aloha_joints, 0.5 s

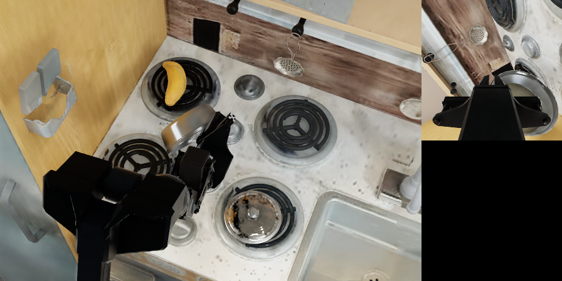R joints 6 29 37 0 -48 118, 414 46 108, 94 10 -32, -33 42 -85, 7. Camera -28 -149 864, 47 22 -86, 43 -90 0
[0.107, 0.513, 0.654, -0.008, -0.836, 2.054, 0.12]

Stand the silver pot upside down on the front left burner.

[0.228, 0.680, 0.783, 0.014, -1.166, 2.905, 0.00]
